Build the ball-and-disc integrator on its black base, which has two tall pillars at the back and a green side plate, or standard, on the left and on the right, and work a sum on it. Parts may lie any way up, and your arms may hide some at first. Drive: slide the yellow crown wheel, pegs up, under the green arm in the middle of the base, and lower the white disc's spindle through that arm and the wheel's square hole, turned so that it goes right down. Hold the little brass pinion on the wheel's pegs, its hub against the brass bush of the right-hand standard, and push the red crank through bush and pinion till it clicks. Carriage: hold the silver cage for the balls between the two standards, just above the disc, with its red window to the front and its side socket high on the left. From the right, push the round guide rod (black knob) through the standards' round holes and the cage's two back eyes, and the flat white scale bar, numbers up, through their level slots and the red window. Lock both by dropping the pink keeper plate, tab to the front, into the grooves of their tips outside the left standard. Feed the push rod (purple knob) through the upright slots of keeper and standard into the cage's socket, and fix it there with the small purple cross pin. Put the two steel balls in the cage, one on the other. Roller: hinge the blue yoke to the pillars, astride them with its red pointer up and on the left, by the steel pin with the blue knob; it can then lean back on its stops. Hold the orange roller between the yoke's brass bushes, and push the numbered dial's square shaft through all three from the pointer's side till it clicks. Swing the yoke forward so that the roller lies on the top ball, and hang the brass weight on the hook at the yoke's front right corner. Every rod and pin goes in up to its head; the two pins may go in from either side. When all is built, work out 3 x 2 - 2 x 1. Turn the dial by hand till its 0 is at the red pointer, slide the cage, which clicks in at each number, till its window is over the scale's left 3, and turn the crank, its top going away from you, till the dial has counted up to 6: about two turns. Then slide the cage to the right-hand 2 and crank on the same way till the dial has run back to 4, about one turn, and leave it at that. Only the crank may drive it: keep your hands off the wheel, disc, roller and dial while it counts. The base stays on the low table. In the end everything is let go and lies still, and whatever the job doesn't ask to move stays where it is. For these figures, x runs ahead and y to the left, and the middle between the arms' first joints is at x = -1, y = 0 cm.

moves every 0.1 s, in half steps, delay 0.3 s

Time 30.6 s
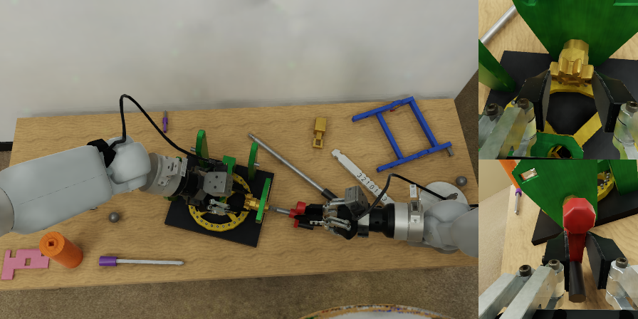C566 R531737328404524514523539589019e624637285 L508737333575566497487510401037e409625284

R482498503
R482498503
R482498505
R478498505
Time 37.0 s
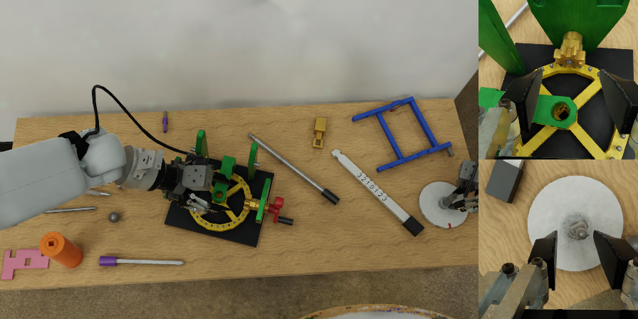C566 R618739335477597510542500591036e642597268 L499729333575566497487510401054e404617282

R498506506500500500464
R498500506500500500464
R498498506500500500476
R498498504500500500485
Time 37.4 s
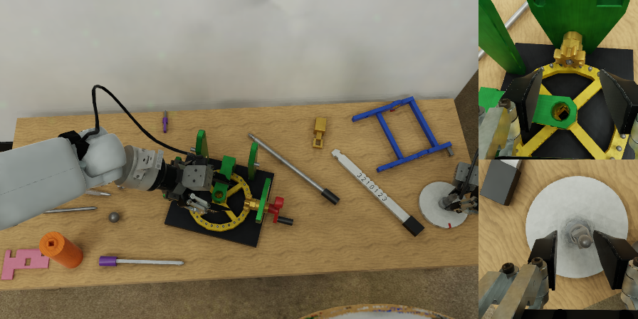C566 R617741335477597510542500591025e641598270 L499729333575566497487510401054e404617282

R498498504500500500485
R498498502500500502485
R498498502
hold
hold
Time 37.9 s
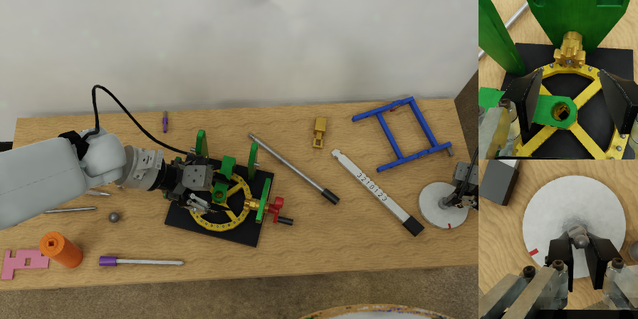C566 R617741336477597510542501591016e641598270 L499729333575566497487510401054e404617282

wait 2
R498474500 L512462491497492482474
R498446500 L525424479494482466474
R472432499516498501490 L527410473492478460483
R444432493530494503490 L534408470492480458500
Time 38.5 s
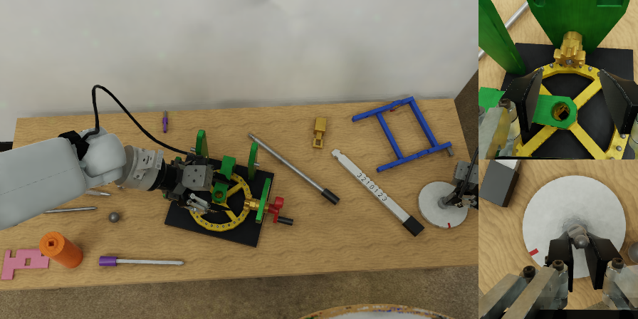C566 R617739336477597510542501591016e642597267 L500726333578563498489510401046e402617279

R407440475538490508490 L533408472492482458500
R393440477544490508490 L531410472490480457500
R387444474544490510490 L529416475492482462500
R391446479544490510490 L527424475494484466500
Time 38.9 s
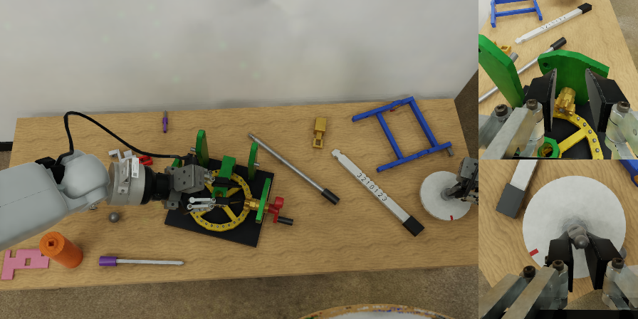C566 R610726336477593528540483590016e649598250 L505708328592537508507505400029e394618270

R393444483544490510490 L525432481493486470500
R393442485544492510490 L523438479493488472500
R393436485548492508490 L519448485495490478500
R391438479550490508490 L515458487497492482500
